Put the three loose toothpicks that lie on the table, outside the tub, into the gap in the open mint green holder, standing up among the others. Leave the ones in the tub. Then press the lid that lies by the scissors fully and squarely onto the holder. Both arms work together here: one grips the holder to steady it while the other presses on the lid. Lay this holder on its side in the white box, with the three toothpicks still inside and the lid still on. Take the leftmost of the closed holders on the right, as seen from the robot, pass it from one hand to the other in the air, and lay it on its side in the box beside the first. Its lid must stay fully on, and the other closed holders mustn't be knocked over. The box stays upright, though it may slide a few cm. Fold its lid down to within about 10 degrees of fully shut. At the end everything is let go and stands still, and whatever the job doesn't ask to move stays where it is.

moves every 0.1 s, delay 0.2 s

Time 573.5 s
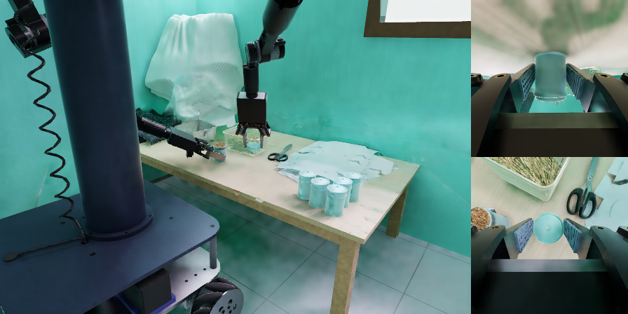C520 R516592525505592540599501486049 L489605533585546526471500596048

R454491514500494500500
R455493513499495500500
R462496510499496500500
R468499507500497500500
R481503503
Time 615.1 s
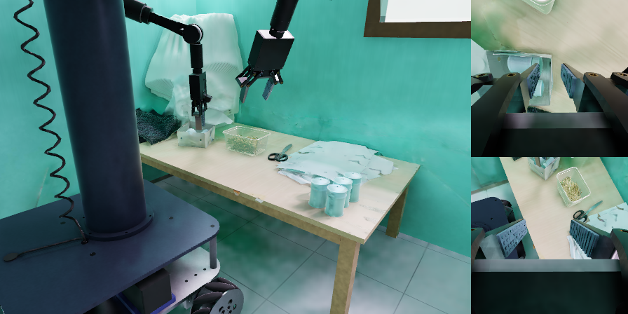C520 R515545490476586544588500547070 L466587565501600506484506402036

L498505501498501500495
L496510501497502500495
L496513501497501501493
L497514501
L499512499
L500510499
L500506499499501500495
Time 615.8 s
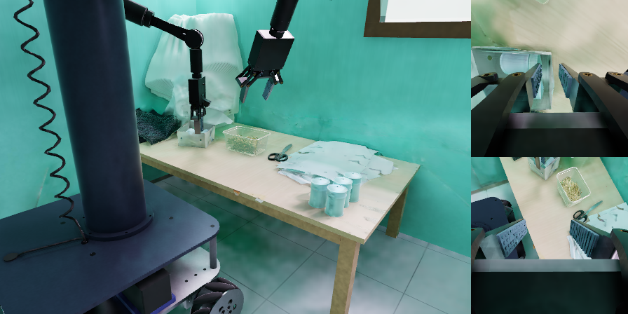C520 R515545490476586544588500547070 L464592565500600502482502402029

L500502500500500500495
L500500500500500500493
L500500500500500500493
L500500500500500500495
L500500500500500500493
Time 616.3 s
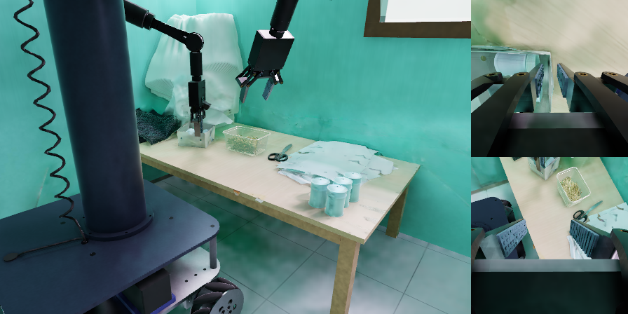C520 R515545490476586544588500547070 L463594565500600501481501402021

L500500500500500500494
L500500500500500500495
L500500500500500500495
L501500500500500500495
L500500500500500500495
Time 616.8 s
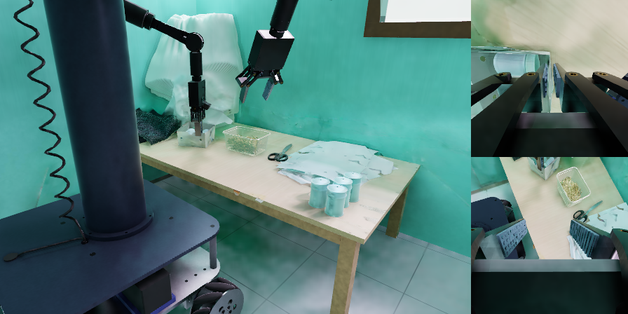C520 R515545490476586544588500547070 L463594565500600501481501402009

hold
hold
hold
L498500501500502500500
L495499501500505500500
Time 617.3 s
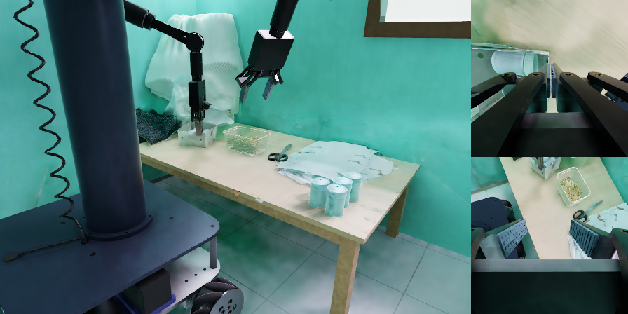C520 R515545490476586544588500547070 L464594565500600501482501402002

L491499502500508500500
L488499502500510500500
L487500503500511500500
L486500504500512500500
L486500505500512500500
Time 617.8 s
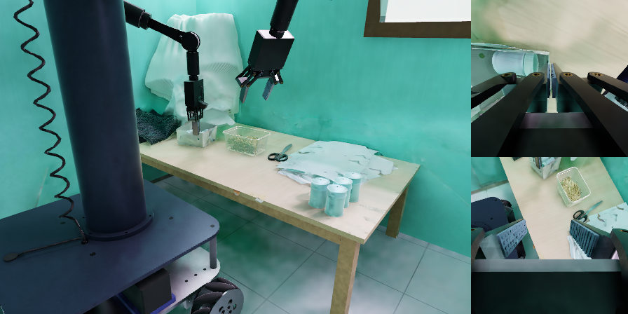C520 R515545490476586544588500547070 L459594566501600501466501406002

L486500505500512500500
L487501504500510500500
L489501504500509500500
L492500503500506500500
L494500502500504500500
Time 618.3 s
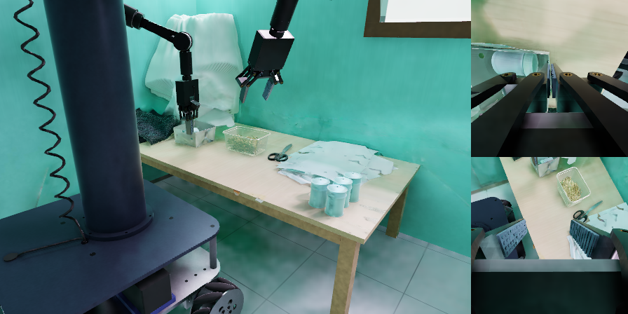C520 R515545490476586544588500547070 L453594567501600501447501415002

L497500501
hold
hold
hold
L497500499
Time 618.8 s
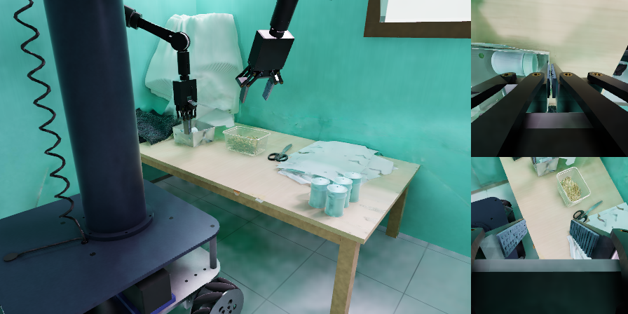C520 R515545490476586544588500547070 L452594568501600501444501417002

L494501499500498500500
L493501499
L493500499500498500500
L495500499500499500522
L498500500500499500522
L500500500500500500519
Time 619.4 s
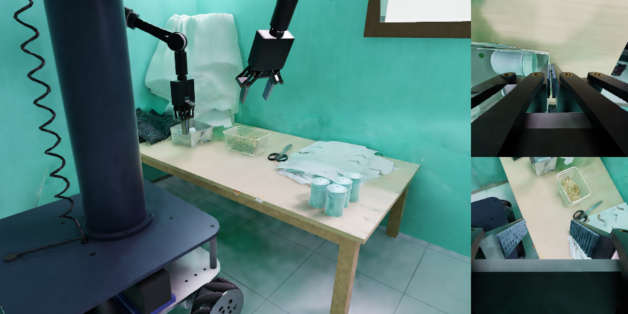C520 R515545490476586544588500547070 L449594567501600501445502416005

L500500500500500500506
hold
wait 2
L500491500
L501482500
L509481505501504498509
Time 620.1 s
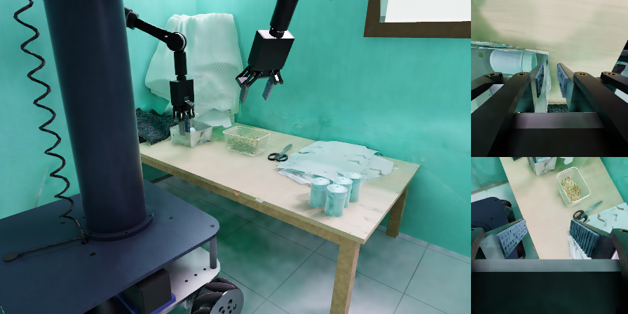C520 R515545490476586544588500547070 L449594567501600501446502416022

L517483508502508497509
L534490515505516494532
L549496521507522491528
L555498522509524490530
L556498522510524489515
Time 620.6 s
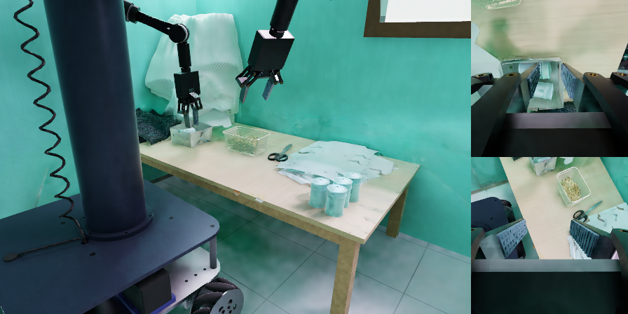C520 R515545490476586544588500547070 L459587572508600505432509428043

L552497520510522490509
L547497518509520491500
L534498512507515494500
L522498508505509496500
L511499503502505498500
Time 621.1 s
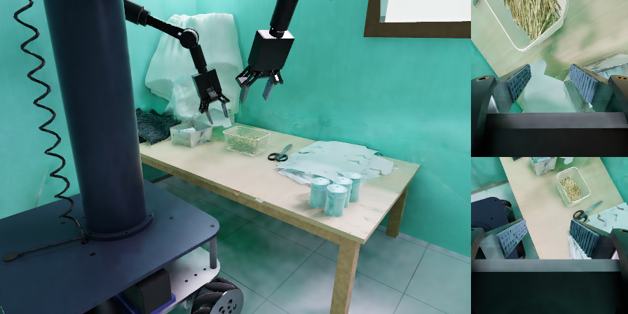C520 R515545490476586544588500547070 L485585583529595515412533464064

L503500501
hold
hold
hold
L503505500501499499500
